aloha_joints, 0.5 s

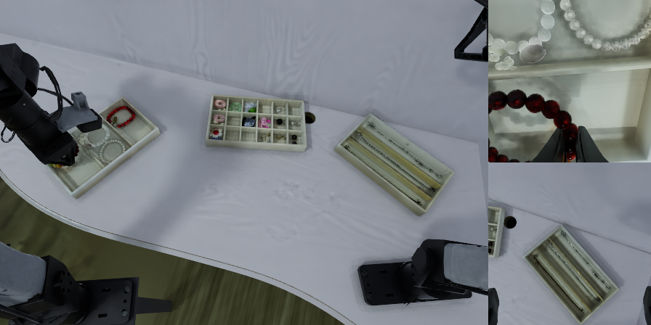R joints -12 76 99 -84 -7 -11, 273 -348 321, 49 1 -87, 2 -100 -1, 98. L joints 11 100 62 -55 0 57, 281 365 44, -4 -1 -100, -72 -69 4, 11. Camera -22 31 593, 45 -6 -89, -6 -100 3
[0.190, 1.746, 1.090, -0.961, -0.004, 0.998, 0.11, -0.218, 1.326, 1.722, -1.466, -0.119, -0.198, 1.00]

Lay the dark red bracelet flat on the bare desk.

[0.191, 1.711, 1.107, -0.995, -0.003, 0.998, 0.06, -0.218, 1.327, 1.722, -1.466, -0.119, -0.198, 1.00]
